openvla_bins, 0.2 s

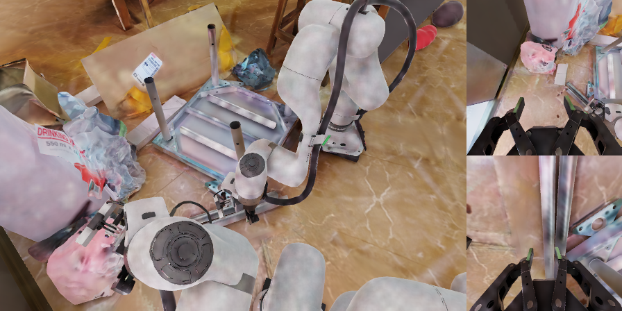R 50 210 1008, 0 55 84, -34 -79 52, 48. L -210 210 593, -46 30 84, 40 -77 50, 85. Camera 1024, 0 -54 -84

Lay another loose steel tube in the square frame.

128 133 134 128 128 128 144 128 128 128 128 128 128 255
